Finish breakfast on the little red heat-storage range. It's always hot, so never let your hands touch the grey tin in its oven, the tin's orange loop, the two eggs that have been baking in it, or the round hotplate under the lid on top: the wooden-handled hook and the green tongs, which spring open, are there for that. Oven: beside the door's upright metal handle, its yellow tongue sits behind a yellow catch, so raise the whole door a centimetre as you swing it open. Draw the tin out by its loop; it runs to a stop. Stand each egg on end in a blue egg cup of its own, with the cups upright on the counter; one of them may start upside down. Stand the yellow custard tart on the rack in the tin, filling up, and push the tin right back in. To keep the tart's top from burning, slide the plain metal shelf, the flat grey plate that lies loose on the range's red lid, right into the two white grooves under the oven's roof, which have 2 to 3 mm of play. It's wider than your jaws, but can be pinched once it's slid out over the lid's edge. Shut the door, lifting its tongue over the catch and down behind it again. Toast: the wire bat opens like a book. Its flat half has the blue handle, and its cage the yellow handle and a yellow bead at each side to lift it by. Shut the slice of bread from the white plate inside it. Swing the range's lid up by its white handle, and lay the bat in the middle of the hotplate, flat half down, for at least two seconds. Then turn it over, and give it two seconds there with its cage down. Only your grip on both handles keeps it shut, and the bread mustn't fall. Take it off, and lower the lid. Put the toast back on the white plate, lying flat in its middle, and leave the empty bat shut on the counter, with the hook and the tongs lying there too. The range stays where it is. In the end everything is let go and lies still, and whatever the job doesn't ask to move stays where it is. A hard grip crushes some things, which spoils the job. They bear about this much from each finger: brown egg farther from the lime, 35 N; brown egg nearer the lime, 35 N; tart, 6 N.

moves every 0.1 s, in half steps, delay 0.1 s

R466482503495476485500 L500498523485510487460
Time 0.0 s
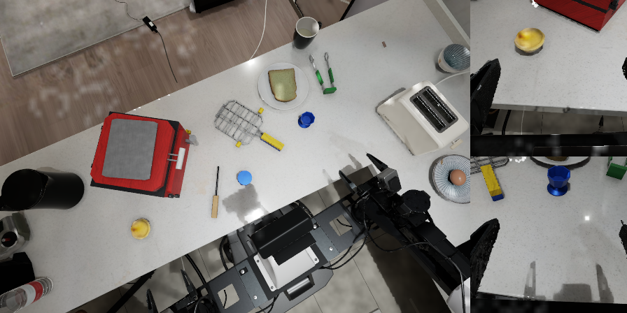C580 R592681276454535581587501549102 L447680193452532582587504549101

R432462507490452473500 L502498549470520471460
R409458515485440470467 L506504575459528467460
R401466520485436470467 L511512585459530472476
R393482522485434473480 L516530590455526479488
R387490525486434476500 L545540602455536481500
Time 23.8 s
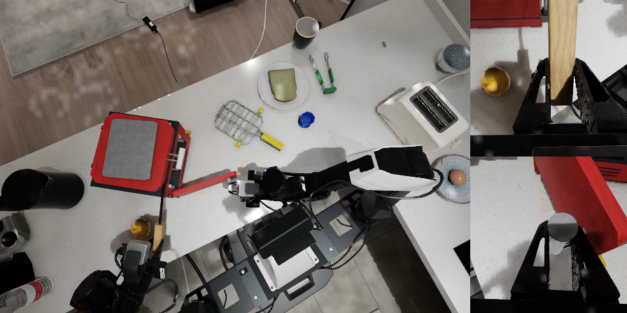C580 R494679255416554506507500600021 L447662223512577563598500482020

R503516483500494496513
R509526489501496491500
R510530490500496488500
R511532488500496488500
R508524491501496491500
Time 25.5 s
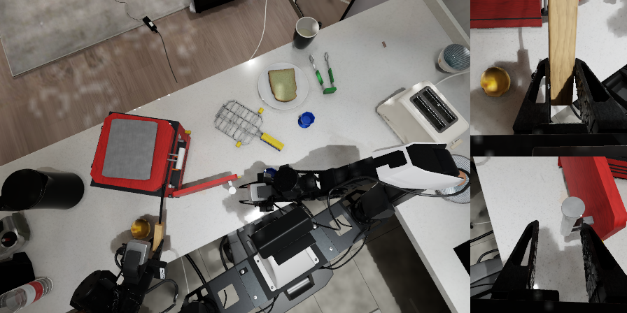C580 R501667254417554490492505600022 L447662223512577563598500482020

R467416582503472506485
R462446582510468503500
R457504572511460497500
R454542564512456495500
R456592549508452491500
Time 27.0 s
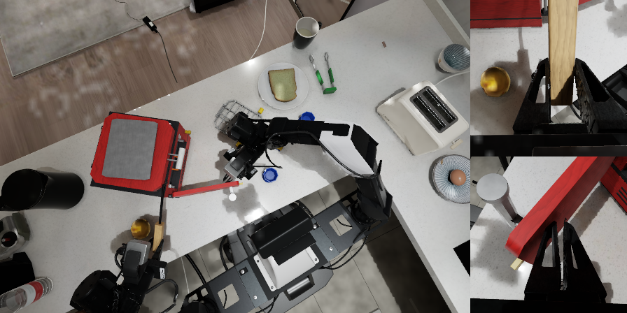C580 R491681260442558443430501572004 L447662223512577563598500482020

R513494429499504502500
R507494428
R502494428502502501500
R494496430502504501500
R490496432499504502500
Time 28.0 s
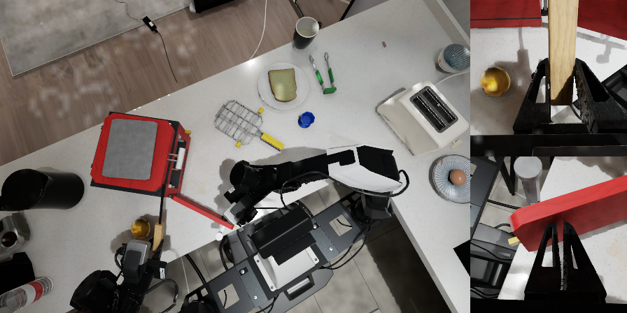C580 R489680234438557446435500576004 L447662223512577563598500482020

R498500496
hold
hold
R516500537500504500500 L531498534498510487490
R535502571 L563496566498522476490
R558510604497518501500 L586496588497530473490
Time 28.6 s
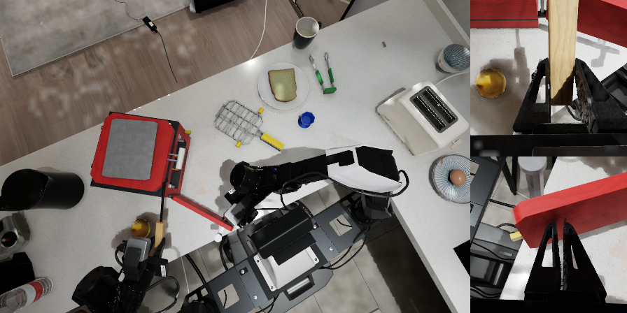C580 R491680238438557446434500575004 L452661228521576561597492478020

R572514612495530501500 L586498588494522474490
R584518610495536501500 L589504586489506480490
R586516611495538501500 L590512581483494486490
R588518612495542501540 L597516576479482493490
R588520612496546500540 L597522576474470497490
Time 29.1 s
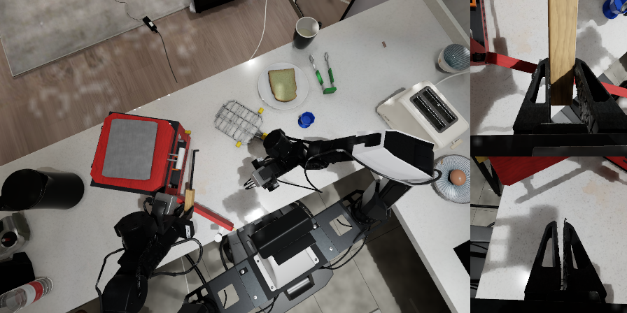C580 R510685264425553462457504590018 L471663248529580553596475486020

R589520613496548500540 L597528567473468498490
R588518612496548500532 L592534562472464500490
R589520613498552499520 L573542546473458503490
R588520612499554497508 L558550536475452507490
R589520611499554497500 L540560518478446510490
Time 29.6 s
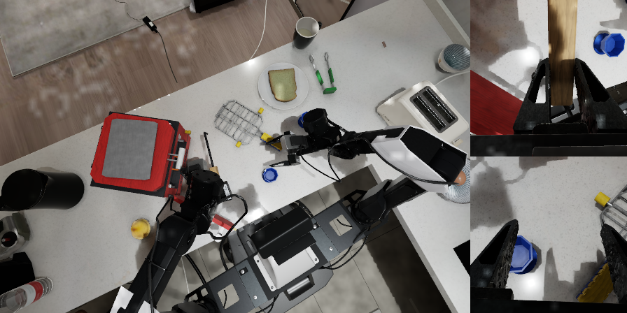C580 R530690290416553493497508600070 L488672261509591541592477532020

R588520612499556497500 L529562510482444511490
R589524611499558497500 L521556507486442508490
R589526611500558496500 L516548509491440504490
R591530610500558496500 L512534516497440498490
R591530610500560496500 L510524519500438493490
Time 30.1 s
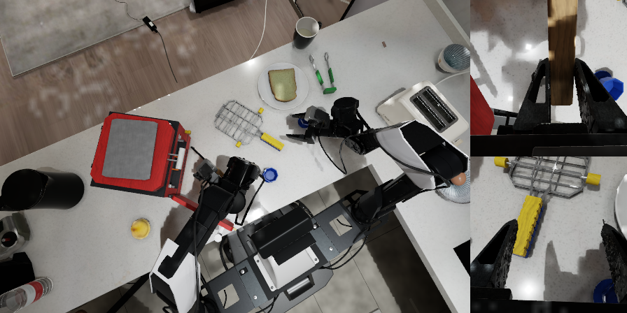C580 R550694317422554532543508590070 L492684264486595529561485578020

R592532605501560494500 L500516521502446492490
R590534604503558495500 L491512520504456493490
R591534603505556496500 L473510515502474497490
R591538603505554496500 L459508511500490500490
R590538604505552496500 L469504505
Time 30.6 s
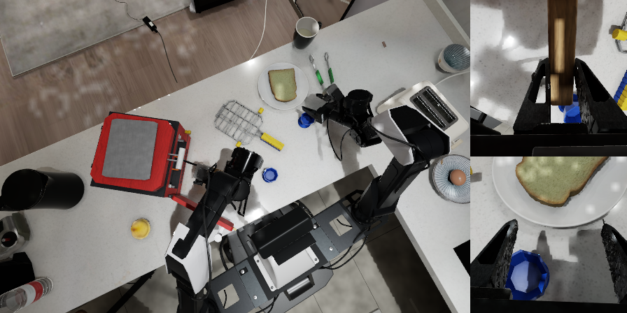C580 R571702341449555566581505558070 L489687268482595526533481593020

R589538606506552497500 L487500502
R590540604506550497500
R589542602506548497500
R558526563504530498500
R523512525503510499500
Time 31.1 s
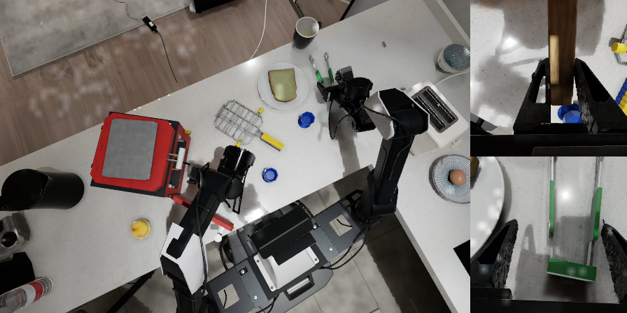C580 R591710364480553583597500523070 L487687269481595525531481593020

R503498506
R502496504
R502498504
R502498504
R502498504
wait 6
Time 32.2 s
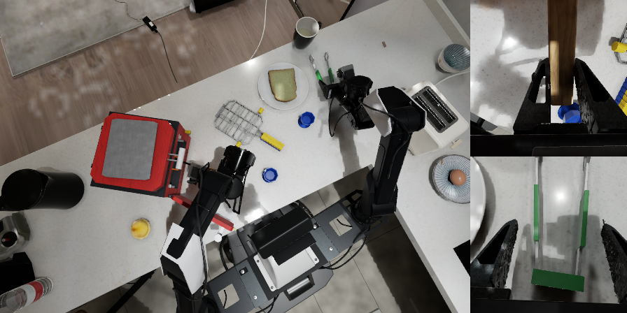C580 R591710364480552583597500523070 L487687269481595525532481593020

R498518515500502500500 L492508498
R496536532500506500500 L486518497
R493542533 L484524496
R488534525 L488526498
R492518514498498499479 L493528496
R494508503498498499479 L496534495
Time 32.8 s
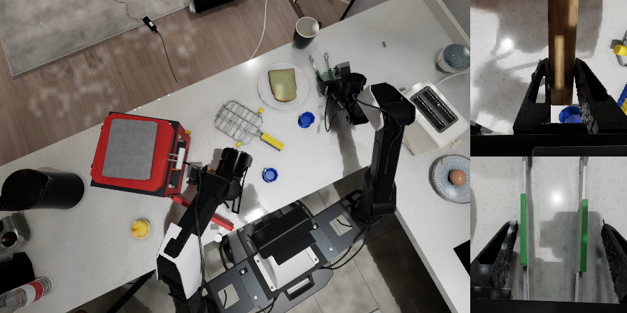C580 R591715372483550585598500520061 L486691269482594528532479592020

R496508495497498501488 L501522489496502500490
R496506495 L507508483495506497490
R496508495 L518490476496514491490
R496508495 L531480467497520485490
R496506495 L539476460498524483490
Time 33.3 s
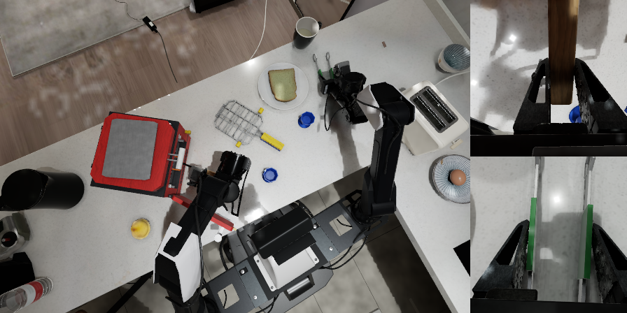C580 R591715372483550585598500520050 L488692265488596525538481590020

R495506497 L537476459497526482490
R497504498 L535476460496526484490
R497504498 L531476462496524484490
R498504496 L530476464495524485490
R498504496 L528474463493526484490
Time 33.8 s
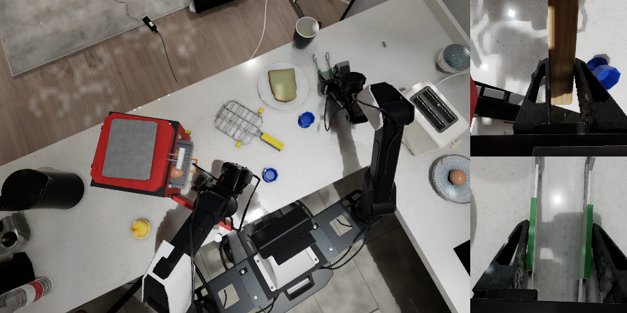C580 R591715372483550585598500520050 L496687256507597522554478581020

R498504499 L526474467493526484490
L525474468491524483490
L522478473492522486490
L522478478493520489490
L519480483493518492490
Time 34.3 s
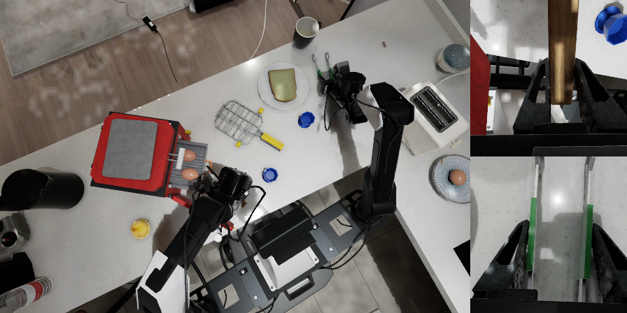C580 R590715372482550585598500520050 L501682248522597511567477570020

L516484488493514492490
L512490495497510494490
L508492498499506495490
L505496499
L504496500
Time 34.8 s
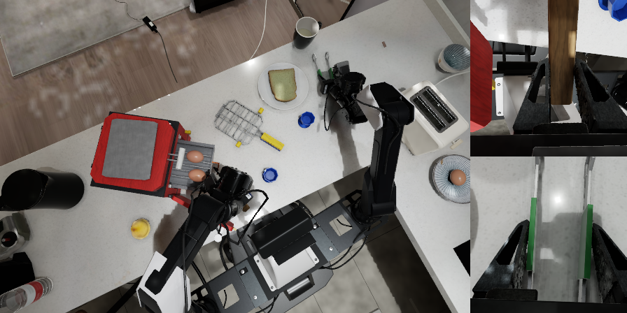C580 R590715372482550585598500520050 L503680246526596506571477566020

L505496499
L507498500
L507498500
L505498499
L504496500
L504498500
L504498500
L505498499
L504498500
L503498499
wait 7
R500500500498500499516 L493490500
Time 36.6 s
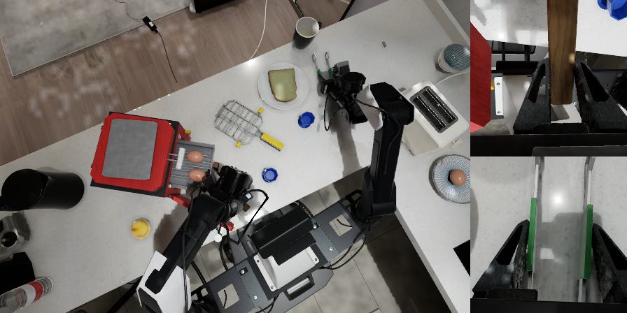C580 R590715372482550585598500520050 L503680246526596506571476566020

R500500500498500499516 L483480502
R501500498498502499510 L482458503
L484444507
R501502489500504500500 L462462522522510515490
R504502481500506500500 L433490536538520531490
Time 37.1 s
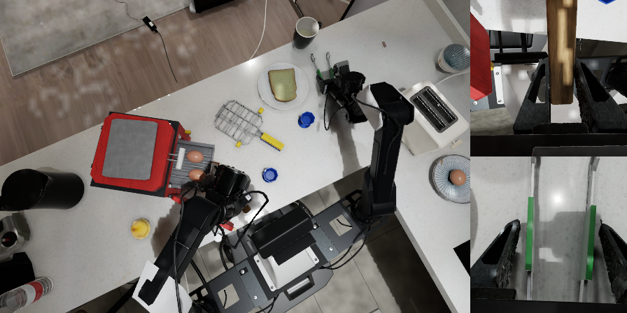C580 R590715372483550585598500520066 L502670247529595510576471558020

R506504473500506500500 L423506539546522536490
R508506470498506499500 L418506538549524535490
R504506484497506501500 L414502525551522536490
R500508500 L411494514551518536490
R500506512 L410474483549514535490
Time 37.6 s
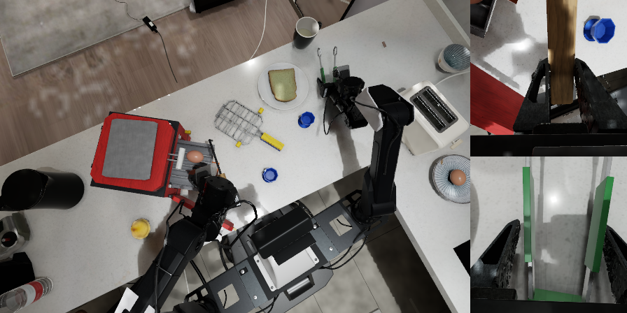C580 R591715369487550586599500516066 L489668255515587548595474517020

R498508515 L409456462549508535490
R498510508497500501483 L404458443542496531490
R500510500496500500483 L401468436533484526490
R502510497496500500490 L391500437519466520490
R502510497 L383520442508450514490
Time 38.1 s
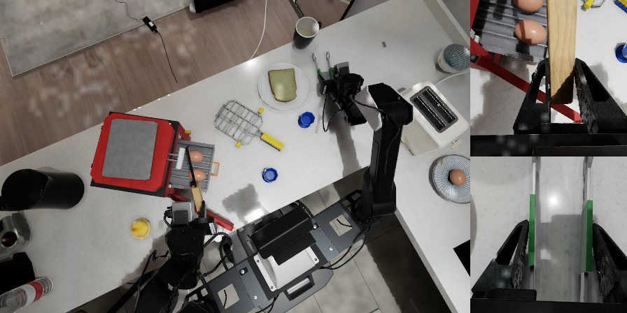C580 R591715371486549586599500516050 L471658244500566575599490510020

R500510496 L374536442500440512490
R500510496 L373540444499438511490
R501510494 L372538443499438511490
R503510495 L371538440499436511490
R503510495 L371542435498438508490
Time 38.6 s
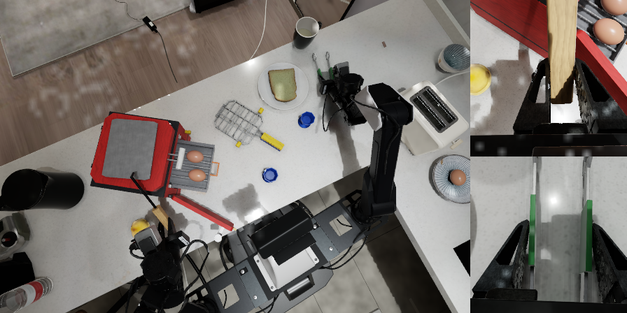C580 R591715371486549586599500516050 L445665233466564569587493549020

R503510495 L375544433496440507490
R502510497 L379552429488446505490
R503510495 L388560429486454501490
R501510494 L395570426481462496490
R503510495 L400580425474470492490
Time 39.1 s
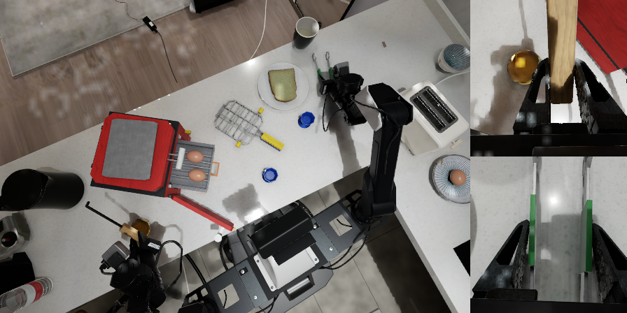C580 R591715371486549586599500516050 L424676223451567556570493571020

R503508495 L410594421469478485490
R503510495 L415604419467486481490
R503510495 L421608416465490477490
R503510495 L427608419467492474490
R503510495 L431608419465494473490
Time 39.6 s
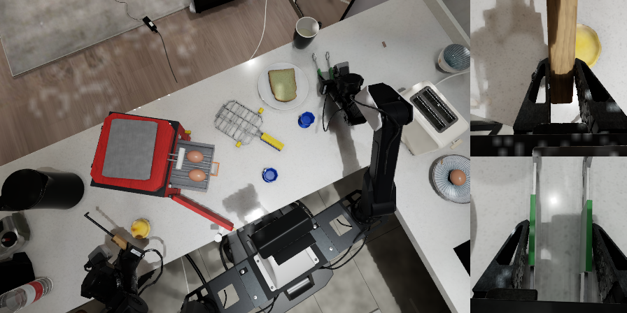C580 R591715371486549586599500516050 L409698211465584542573497568020

R503510495 L433608420465494473490
R503510495 L456570440476490482490
R503510495 L476532461486486492490
R503510495 L487504474493488500490
R503510495 L489504475493490500490
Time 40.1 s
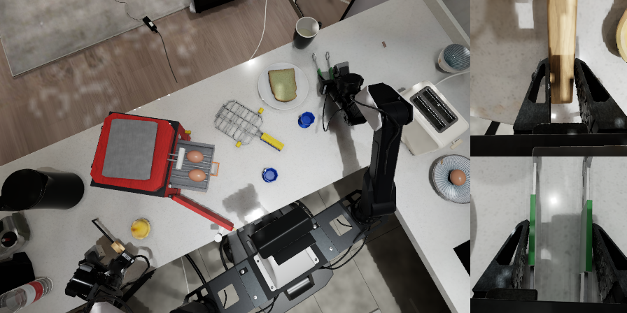C580 R591715371486549586599500516050 L402711203477592531574496567020

R503510495 L491504476493490500490
R503510495 L491504476493488500490
R503510495 L494504483496492500490
R503508495 L497504489
R503510495 L500502493
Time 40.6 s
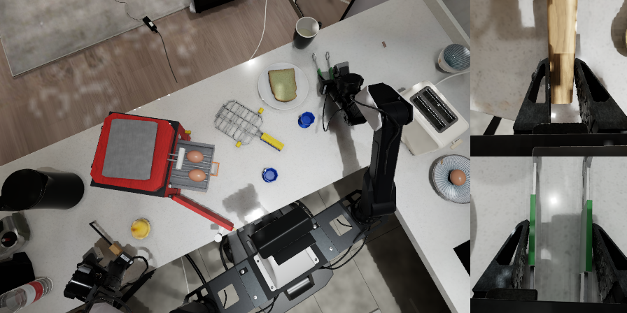C580 R591715371486549586599500516050 L401711201475593529572498569020

R503510495 L500502496
R503510495
R503508495
R503510495
R502486497 L500510500
R502464497 L500520500
R493442492 L503528499
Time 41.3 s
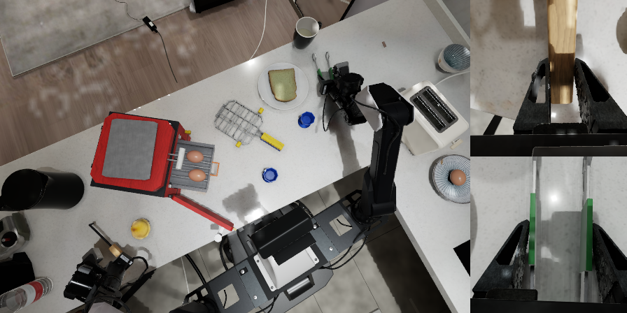C580 R591716369486554583599500516050 L400712201474593528571499570020

R484418496506502501500 L503528499
R455408479507500504500 L502528501
R432406461506500506500 L502526501
R414414444505496507500 L503518502
R408416438505494507500 L504508500
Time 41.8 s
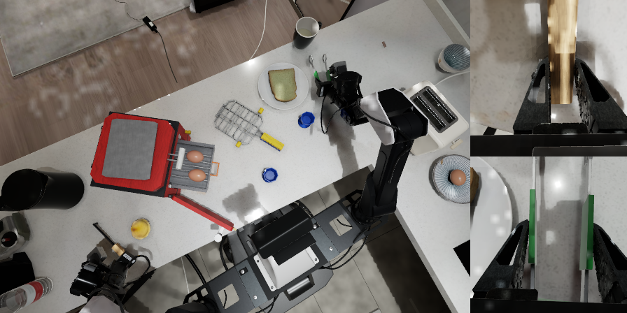C580 R580705360486559579599503515050 L400717201474592528571499570020

R408418436506492506500 L504508500498500499520
R406418435506490506500 L504508500498500499520
R407418433507486504500 L504506500499500497517
R407422433510484503500
R406422435511480504500
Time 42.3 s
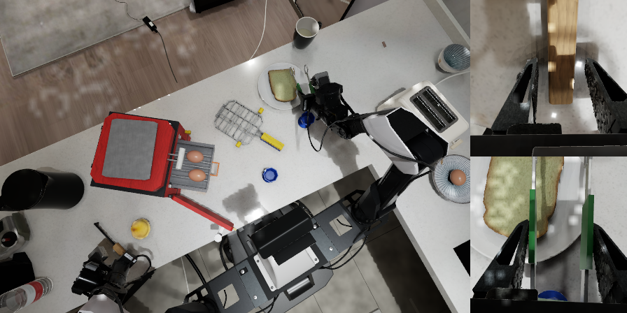C580 R559695342480562576597502524050 L400718200474593527571499570039

R405424432510478503500
R408426431511474501500 L502474501
R404424434511472504500 L500446500
R406428435511470504500 L513426526500502521540
R405430432512468502500 L531428546498502540540
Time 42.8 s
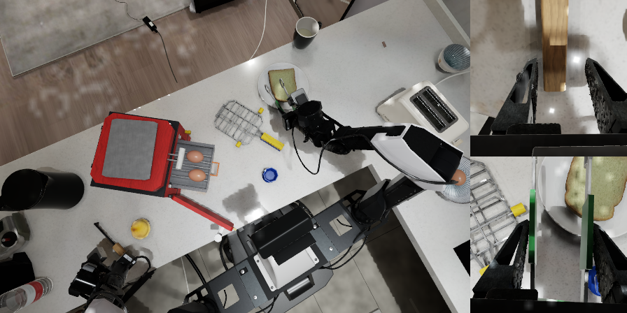C580 R538686323466563570589497546050 L401711201471592525569503572052

R405432432512466502500 L558452561508498542533
R405434429511464501500 L563474559519488536514
R406440430509460501500 L562498549524482527505
R405446429508458498500 L558508547526478524500
R405452429505458499500 L553518540526474519500
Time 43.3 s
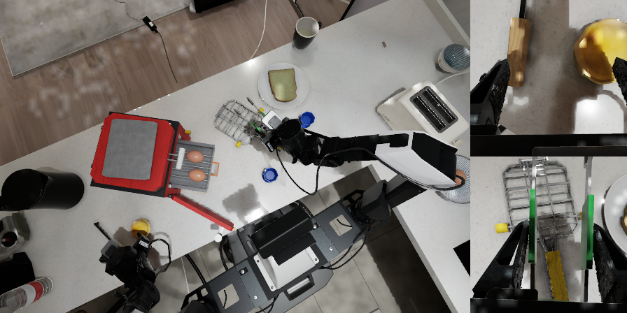C580 R516677304449563558567487573050 L411704213438574527551512585085

R401454427503456499500 L552526539525474517500
R403464428497454498500 L546530536522472517500
R403472428491454495500 L544532536520470518500
R404490434478462494500 L530524524511486509500
R405506436466470495500 L517514514
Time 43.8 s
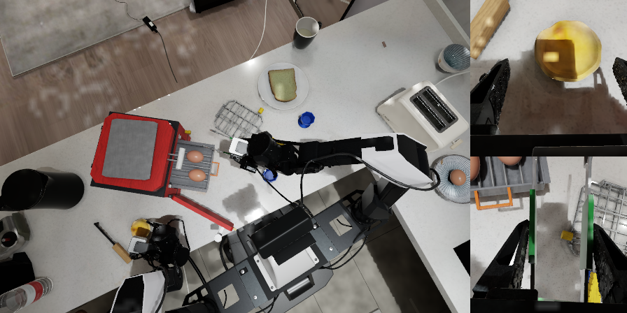C580 R494676283437573526530491595050 L421710220422558522528501596085

R439502470478486499500 L502498504
R472490500495498504500
R490476513502504508500
R491468516503504511500
R491468516503504511500
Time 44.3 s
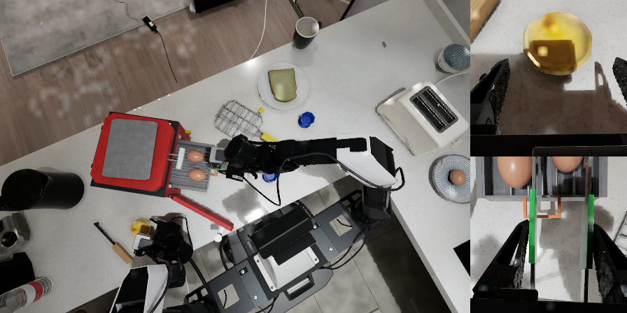C580 R488680277440579513522500598050 L421710221422558523528500596085

R493468517503506511500
R495474513502504508500
R498484508
R498494503
hold
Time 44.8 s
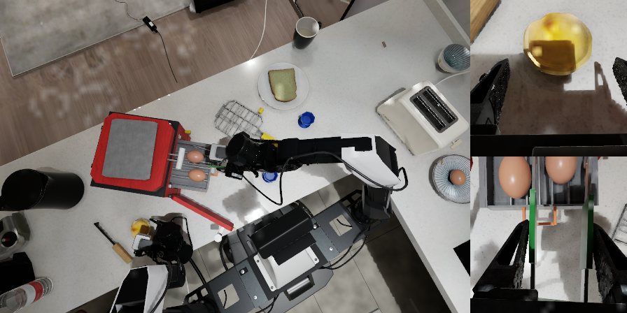C580 R487676279437576515523500597050 L421710221422558523528500596085

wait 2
R496516511500492496500
R491532520499484490500
R492544523498486487500
R493550517498490487500
R496542507498492492500
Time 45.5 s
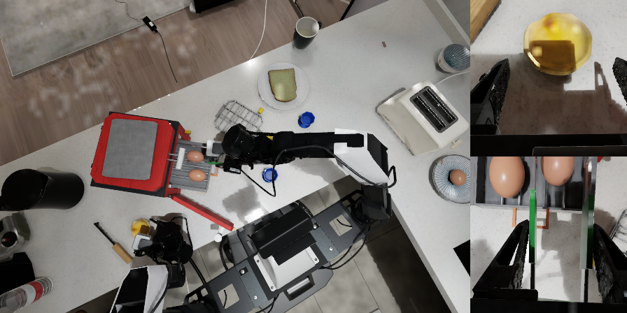C580 R484681282440579509514499599050 L421710221422558523528500596085

R498536503499496495500
R502532501
R503532499
R504526498
R504516498
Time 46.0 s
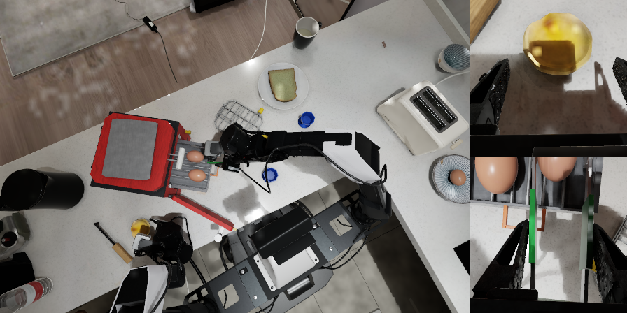C580 R484687283441580508513499599050 L421710221422558523528500596085

R501508498498500499493
R501506498498500499493
R503506499500500500495
R503508499
R503506499
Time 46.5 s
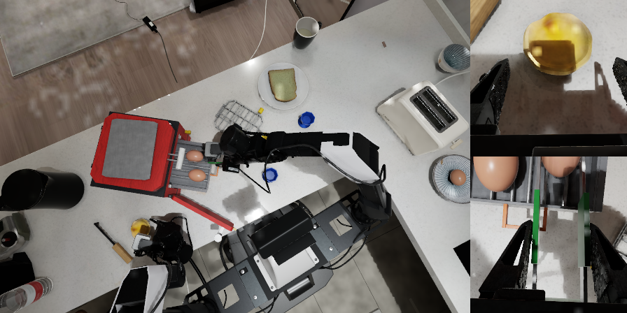C580 R484688283441580508512500599044 L421710221422558523528500596085

hold
hold
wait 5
R500476500
R500452500
R497434501
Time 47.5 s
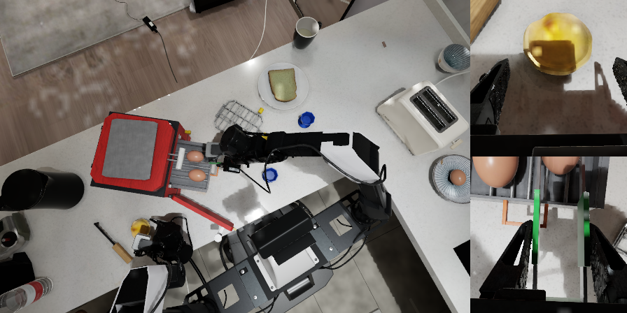C580 R486686283443582507512500599044 L421710221422558523528500596085

R491424499
R511428509508488498500
R533434519517478491500
R566444538529468482500
R590450556537460475500
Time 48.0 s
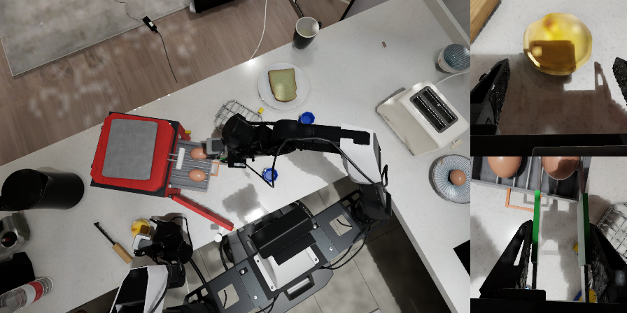C580 R492673286448585508496488599044 L421710221422558523528500596085

R604460560539456472500
R606468556539456472500
R608482548538458469500
R613492544538458466500
R616502539537456464500
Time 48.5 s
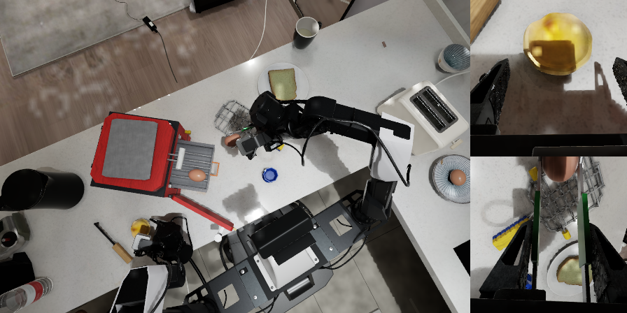C580 R517668299466591522450463578044 L421710221422558523528500596085

R617504537537456464500
R613506532536458465500
R611508531537460464500
R609508528536462461500
R605508526536462461500
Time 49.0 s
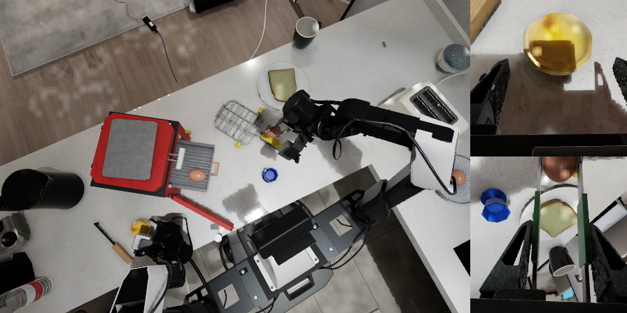C580 R545671308486589543413468537044 L421710221422558523528500596085

R598500526537462459500
R594494524537464459500
R577486523535470463500
R564482521533476466500
R534510513519488483500
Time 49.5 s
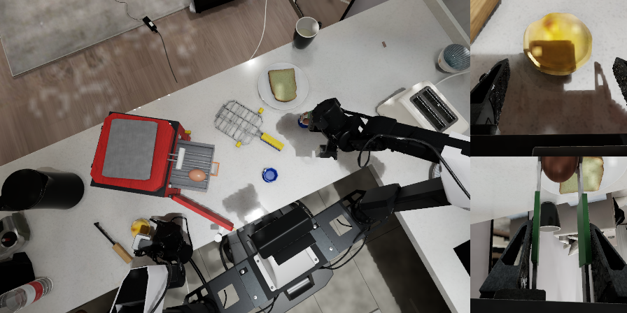C580 R565670314499575566400498500044 L421710221422558523528500596085

R512540502506498497500
R501536498
R499518497
hold
hold
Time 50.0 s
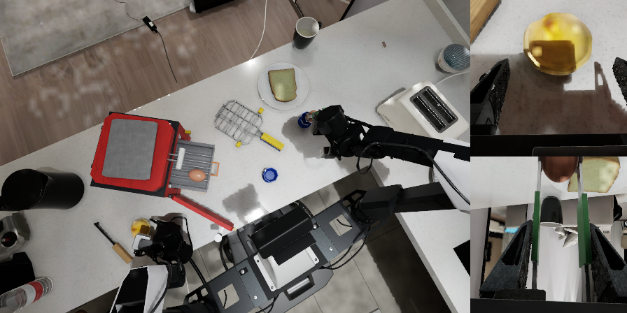C580 R567676314500573568400500500044 L421710221422558523528500596085

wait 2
R495508509
R493516517497500501500
R497522514
R501524505
R501524503
